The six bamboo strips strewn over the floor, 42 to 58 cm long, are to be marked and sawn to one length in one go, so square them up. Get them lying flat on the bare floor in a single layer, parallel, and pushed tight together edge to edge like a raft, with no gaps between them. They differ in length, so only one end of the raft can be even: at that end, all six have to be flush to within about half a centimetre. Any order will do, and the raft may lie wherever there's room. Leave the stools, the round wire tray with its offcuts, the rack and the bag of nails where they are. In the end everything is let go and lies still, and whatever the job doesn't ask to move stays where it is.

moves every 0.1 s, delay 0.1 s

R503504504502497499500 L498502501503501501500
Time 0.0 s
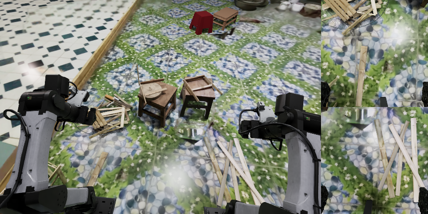C550 R601640333502590543600501493094 L425639347503589545600502491094

R507507509505493497500 L497504502506502502500
R511517512505491496500 L495513502506503502500
R515520513506490496500 L492515501507504503500
R516523512505490497500 L490521501506504503500
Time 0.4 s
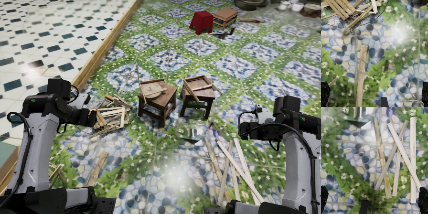C550 R604648335502591541600499497094 L424645346502589545600503491094

R517525511505490497500 L491526501504505503500
R511514509505491498500 L495516503504505502500
R511516508504492498494 L495518502504505502500
R512520508504492498494 L494522501503504501500
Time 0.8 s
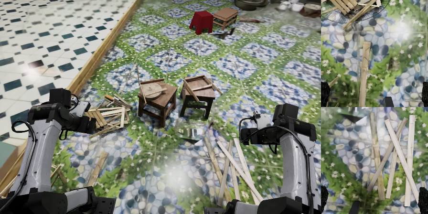C550 R610657336503591541600496503092 L421655346501590543599504489094

R509518506502493499500 L495518499503504501500
R510522505501493499500 L494520500502504501495
R513524508502493499500 L494523501502504501495
R510522506501495500500 L496519500502503501500
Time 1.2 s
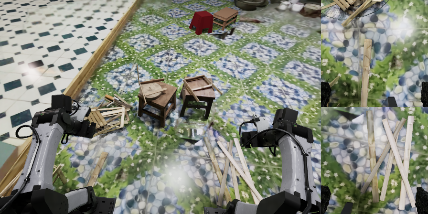C550 R614665336503592540600494507089 L419665344501592540599505488090

R512526506500495500500 L495522499501503501500
R513527507500494500500 L493525500502504501500
R510522505500494500500 L494520499502503501500
R512526505500494500495 L494523498501504501500
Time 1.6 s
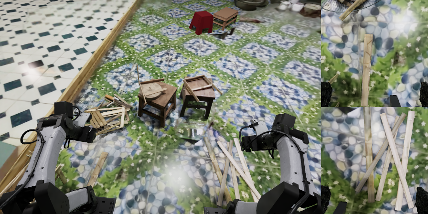C550 R618673336503593536599494509089 L417673343500593536599504488090

R513528506501494500495 L493524500502504501500
R510523505501495501500 L494520500502503501500
R512527505500494501500 L494523499501503501500
R513528507500494500500 L493526501501504501500
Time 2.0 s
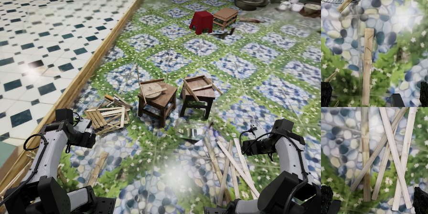C550 R623683336503594533599493512084 L414682341500594535599505487090

R510522505500495500500 L494523500501503501500
R511527504499495500500 L493527499500503501500
R513529504499494499500 L491530500500504501500
R511524503500495500500 L493524500500503501500
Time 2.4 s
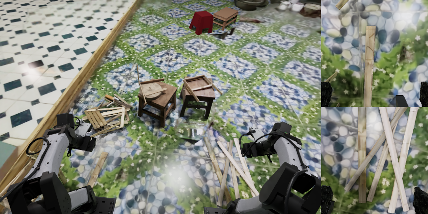C550 R627691337502595531598492516084 L412691340499594533599506486090

R512529502499495500495 L492528499499503501495
R515530503499495499495 L491529500501503502495
R518538502497494499500 L488538497499503502500
R518543500496494499500 L488542496498503502500
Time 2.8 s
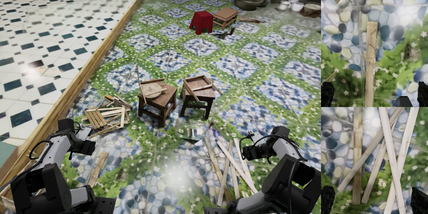C550 R630700337502596529598493519080 L410700339499595531599506486086

R519542500496494499500 L486540499499503503500
R520541500497494498500 L485539499500503504500
R520540500497494498495 L484539499500503505500
R520541499496494497495 L483539498500503505500
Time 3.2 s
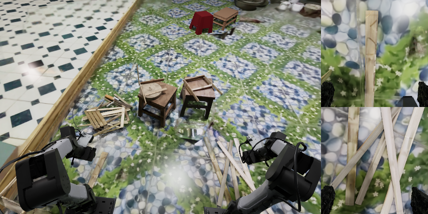C550 R636716336500597523597494524077 L407715336500596526599505485086

R520541499496494497495 L483539498499503505495
R520541499496494498500 L482539498499503505495
R522539500496494498500 L483540497498503505500
R524538502496494497500 L484540495498503505500
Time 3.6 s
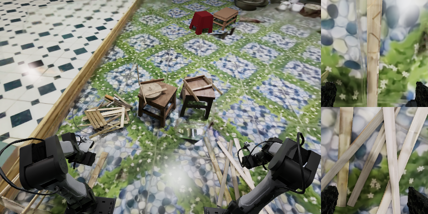C550 R640729335499598518596496528073 L404727335499597523599505484081

R525536504497493497500 L485540493497503505500
R524537503497493497500 L485540492497503505500
R522537502496494497495 L486540490496503504500
R521538500496494498495 L488540488495502503500
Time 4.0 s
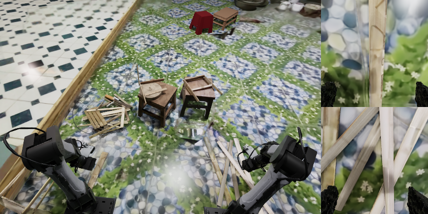C550 R647743335501599513594495534071 L400743332497598518598506483081

R518536499496495499500 L492537485494502501500
R516534498496496500500 L495535484493502500500
R513531497495497501500 L495530486493502500495
R511529498496497501500 L496528487493501499495
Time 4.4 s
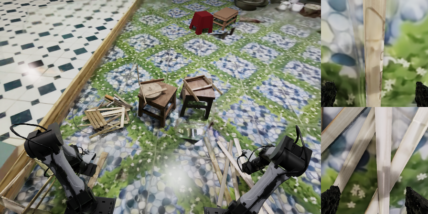C550 R651753335501600510593496537068 L400754327499599511598503483080

R509526498496497501500 L497524488494501499500
R508524496496498501500 L498522488494501499500
R507520496497498501500 L498519489495502499500
R507518496497498501500 L498516490496502499500
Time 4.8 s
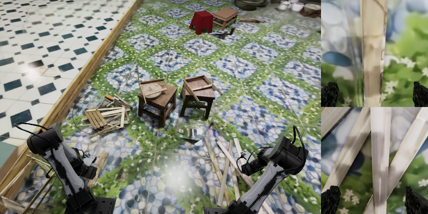C550 R654761335501600507592497539068 L399761324500600506599501483077

R506515496497498501500 L498514491496502500500
R506514496497498501500 L498512491496502500500
R504513495497498502500 L499511492496502500500
R504513495497499502500 L499511491496502500500
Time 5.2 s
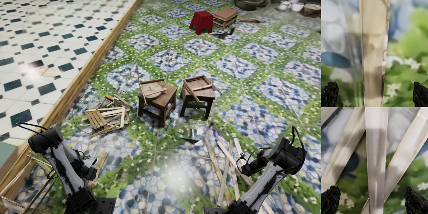C550 R656765335501600506591496540068 L398765324500600505598501483077

R503513495497499502495 L499511491496502499500
R502512494497499502500 L499511490496502499500
R501512494497498502500 L500510491496502499500
R502511494497498502500 L501509491497502499500
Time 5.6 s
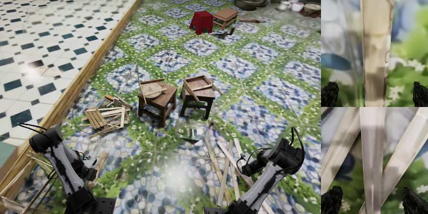C550 R657768335502600505591496541064 L397768323499600504598501482077

R502511494497498502500 L501509490496502499500
R502510494497499502500 L501509490496501499500
R500509493497499502500 L501507491496501499500
R499507493498499502500 L501504491497501499500
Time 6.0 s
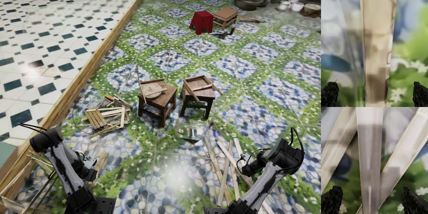C550 R658770336502600505591496542064 L397770323499600504598501482077

R498506493498499502500 L502503491497501499500
R499505493498500502500 L503503491497502499500
R498505493498500502500 L504503491496502499500
R497506493497500503500 L504503491497502499500
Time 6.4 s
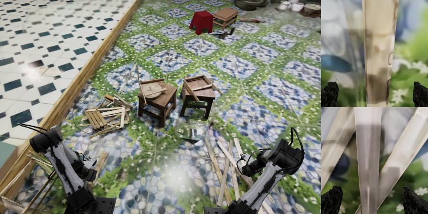C550 R658770336502600505591496542064 L396771323499600503598502482077

R497505493497500502500 L503502493497501499500
R497504495498500502500 L502501495
R497501496 L502500496
R497500497 L503500497
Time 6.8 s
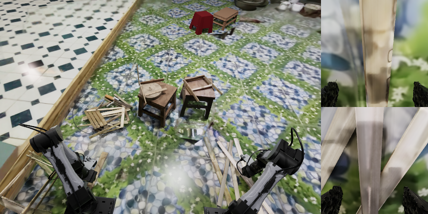C550 R658771335502600504591497542064 L396771322499600502598502481077

R497500497 L503500497
R498500498 L502500497
L502500498
hold
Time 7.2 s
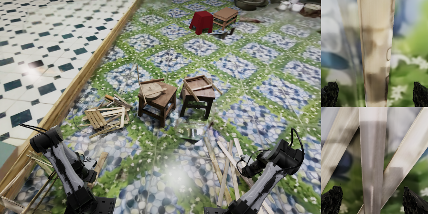C550 R658771334501600503591498542064 L397771321499600501598501481077

hold
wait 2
R500505501
R501511501
R500515501
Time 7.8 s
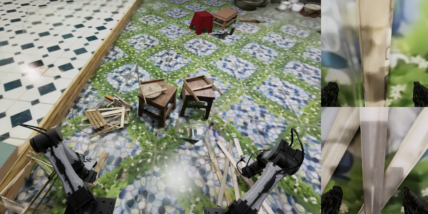C550 R658772334500600503591499542064 L397771321500600501598500481077

R500517500
R501515501501499499495
R504513504502499498495
R506510506503500498500
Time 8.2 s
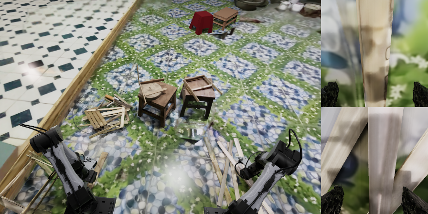C550 R656778332498600500591502542059 L397771321500600501598500481077

R507509507503500497500
R507508507503500497500
R506508507503500497500
R505508506503500497500
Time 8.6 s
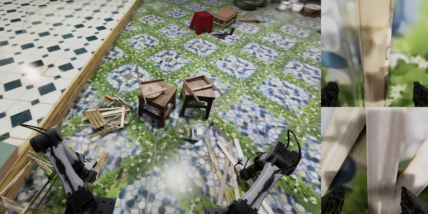C550 R656780332498600500591502542059 L397771321500600501598500481077

R505508506503500497500
R506508507503500497500
R506508507503500497500
R506508507503500497500
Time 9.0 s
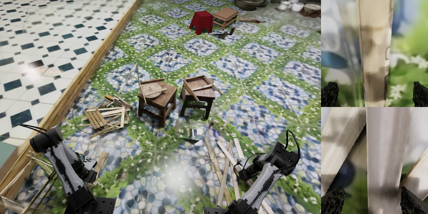C550 R656783332498600500591502542059 L397771321500600501598500481077

R506508507503500498500
R506505507503500498500
R506503507503500498500
R504500506503500498500
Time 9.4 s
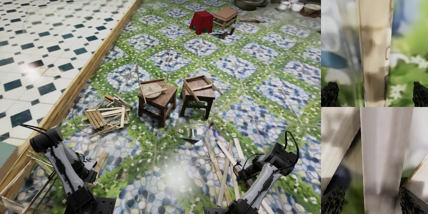C550 R656785332498600501591502542059 L397771321500600501598500481077

R504500506503500498500
R504500505503500498500
R504500505503500498500
R503500505
R501500503
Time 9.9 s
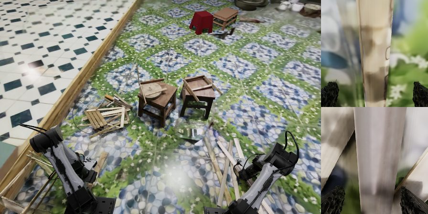C550 R658785333500600502591499542059 L397771321500600501598500481077

hold
hold
R497501499
R497501499
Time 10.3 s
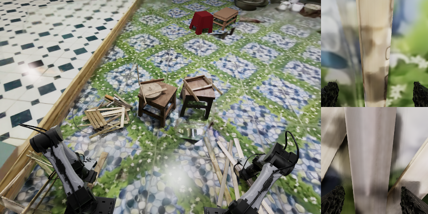C550 R658785334501600503591498542059 L397771321500600501598500481077

R497500499
R497500499
R498500499
hold
hold
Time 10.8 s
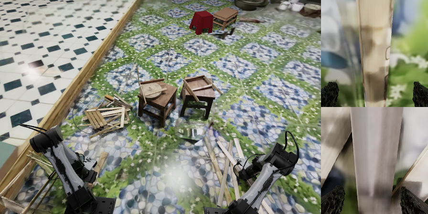C550 R657785333500600503591499542059 L397771321500600501598500481077

hold
R500499501500500500460
R500499501499500500460
R500499501499500500479
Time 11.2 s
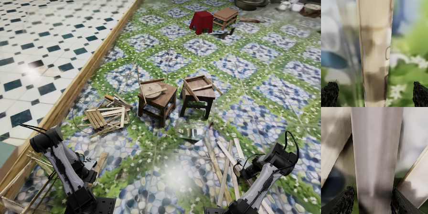C550 R657785333500600503591499542031 L397771321500600501598500481077

R500499500499500500488
R500499500499500500488
R500499500499500500488
R501496501
R502494502
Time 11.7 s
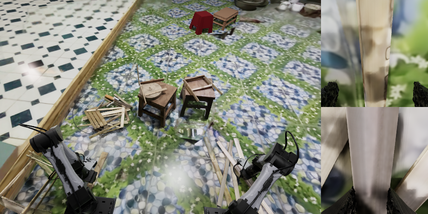C550 R657785333500600503591499542031 L397771321500600501598500481077

R505484502498500498490
R508475501497501496490
R505471500497501497490
R504468501498500498490
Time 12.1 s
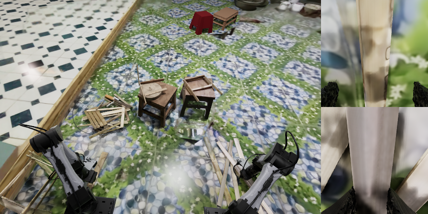C550 R657783332499600501591501542031 L397771321500600501598500481077

R504473503
R505479504
R504484503
R504486503
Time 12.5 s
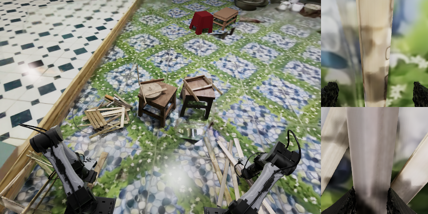C550 R657780332499600500591501542031 L397771321500600501598500481077

R505486504500500497490
R505486504500500497490
R505487504500500497490
R505490505
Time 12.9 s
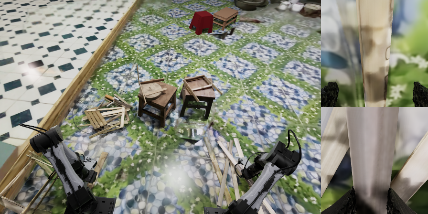C550 R657778332500600500591500542031 L397771321500600501598500481077

R502496503
hold
R499502498
R499502498
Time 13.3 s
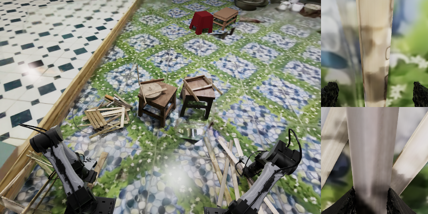C550 R658776333501600500591499542031 L397771321500600501598500481077

R499502499
R499502499
R499502499
R499502499
R499502499
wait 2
R494501506502505499490
R488500514503510498490
R478500521504513498490
R475498529505514497490
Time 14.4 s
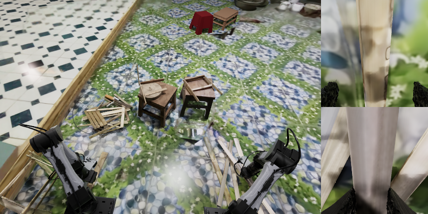C550 R653777333500600498593501536031 L397771321500600501598500481077

R472497531506515496490
R472496530506515497490
R472494529506516497490
R472493530506516497490
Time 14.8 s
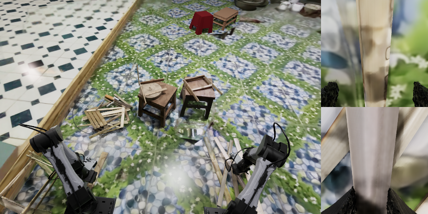C550 R639779339499600497597501526031 L397771321500600501598500481077

R470493530506515497490
R468493531505514498490
R467494529505513498490
R467494527505514498490
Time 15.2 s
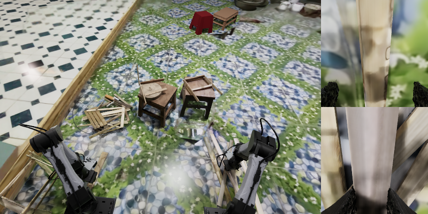C550 R628779344500600497599501517031 L397771321500600501598500481077

R466494525504514499490
R465494525504514499490
R465494525505514499490
R463494524504513499490
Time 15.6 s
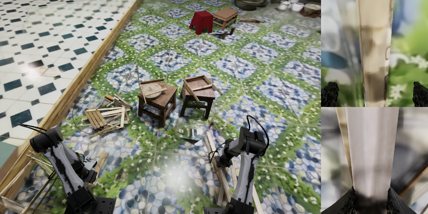C550 R614779349500600496600500506031 L397771321500600501598500481077

R463494523504513499490
R462494522504514499490
R462494522504514499490
R462494521504514500490
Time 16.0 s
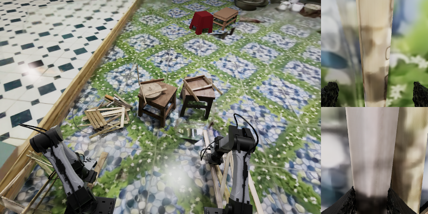C550 R602779352501600496600499497031 L397771321500600501598500481077

R461494521504514500490
R460494520503514500490
R459494518503514500490
R458495515502513500490
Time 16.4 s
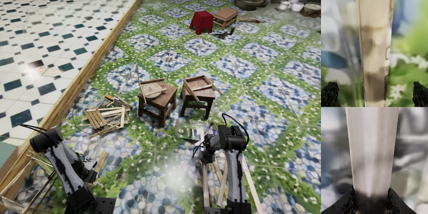C550 R588779356501600498599499487031 L397771321500600501598500481077

R459497511501513501490
R458498509501514501490
R458499506501514501490
R457501503500514501490
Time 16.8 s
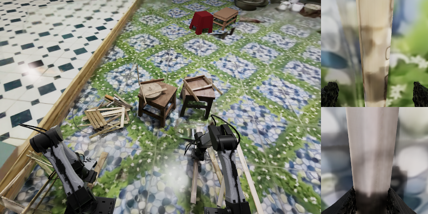C550 R573777359501600499597499476031 L397771321500600501598500481077

R457503500500513501490
R458504499500513501490
R458507495499513500490
R459509492498513500490
